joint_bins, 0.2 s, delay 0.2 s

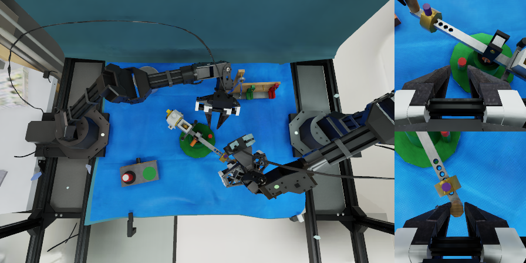R joints 32 8 19 -27 67 106, -116 -118 111, 38 19 -91, 46 -89 0, 18. L joints 17 52 -44 -46 104 109, 12 -51 106, -76 10 -64, 10 99 4, 24. Camera -167 21 772, 23 -2 -97, 0 -100 2

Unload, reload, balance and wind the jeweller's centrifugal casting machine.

128 128 128 128 128 128 15 128 130 131 129 124 132 99
